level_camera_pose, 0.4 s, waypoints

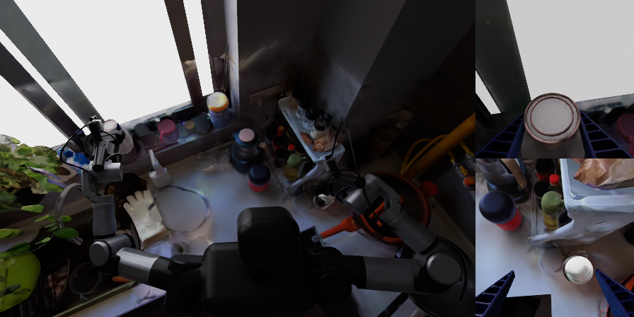R 326 1041 455, -19 81 56, 94 -1 35, 103. L -553 928 664, -24 26 94, 97 1 25, 62. Camera 1352, -2 88 48, 100 2 0
R582760364481581556594499535103 L362732416476526594597501525062

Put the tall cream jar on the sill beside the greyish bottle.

L353741419468526591594500533039
